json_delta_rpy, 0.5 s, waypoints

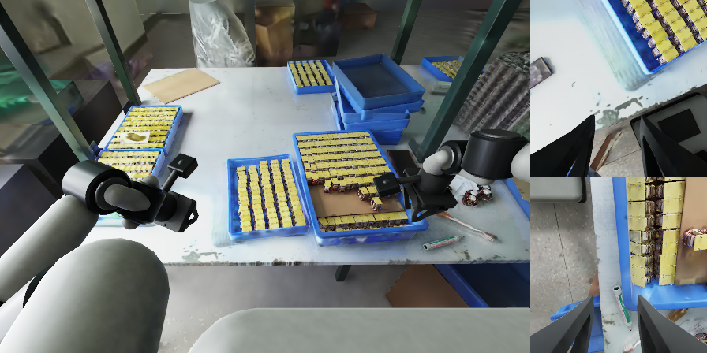R 428 -264 161, -1 0 -100, 100 0 -1, 35. L 413 244 175, 45 -21 -87, -43 -90 0, 37. Base. Camera 64 64 643, 71 1 -71, 0 -100 -1

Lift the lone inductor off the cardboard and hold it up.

{"right": {"rotation": {"roll": 0.0, "pitch": 0.0, "yaw": -0.1}, "grip": 0.39}, "left": {"position": {"x": -0.1, "y": -0.1, "z": -0.1}, "grip": 0.42}, "base": {"forward": 24.2, "left": 2.6, "turn_left": 0.1}}
